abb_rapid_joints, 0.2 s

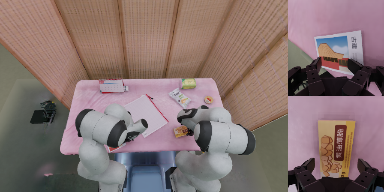R joints -44 3 34 -161 22 156 -5, 339 -297 53, -7 19 -98, -95 -32 0, 85. L joints -9 10 -15 -161 42 132 -128, 228 224 28, -20 60 -77, 23 -74 -64, 57. Camera -92 34 1256, 52 0 -85, 2 -100 1
T_ROB_R: MoveAbsJ [-44.3,3.1,33.8,-160.7,21.7,156.0,-4.5], vmax, fine, tool0;
T_ROB_R: g_MoveTo 85.0;
T_ROB_L: MoveAbsJ [-9.4,9.8,-15.2,-161.5,42.4,132.1,-127.5], vmax, fine, tool0;
T_ROB_L: g_MoveTo 56.7;

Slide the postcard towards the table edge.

T_ROB_R: g_MoveTo 84.6;
T_ROB_L: MoveAbsJ [-10.4,7.5,-16.5,-165.0,41.0,133.2,-129.2], vmax, fine, tool0;
T_ROB_L: g_MoveTo 56.8;
